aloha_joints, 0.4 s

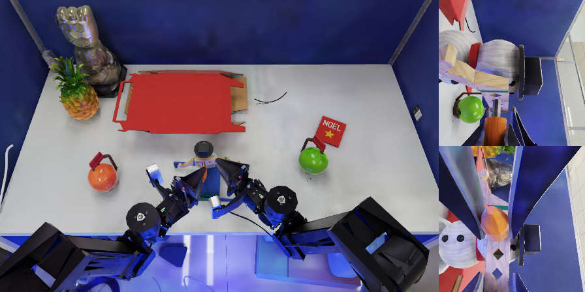R joints 34 105 33 74 -7 -91, 378 -35 149, 76 65 0, -1 1 100, 21. L joints -39 105 32 75 2 -89, 357 11 148, 76 -66 1, 0 1 100, 15. Camera 4 -4 846, 52 -4 -85, -7 -100 0
[-0.677, 1.831, 0.562, 1.307, 0.041, -1.547, 0.17, 0.585, 1.832, 0.569, 1.296, -0.127, -1.588, 0.24]

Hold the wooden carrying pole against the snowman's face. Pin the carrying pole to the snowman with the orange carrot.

[-0.677, 1.831, 0.562, 1.307, 0.041, -1.547, 0.00, 0.581, 1.856, 0.570, 1.315, -0.117, -1.586, 0.46]
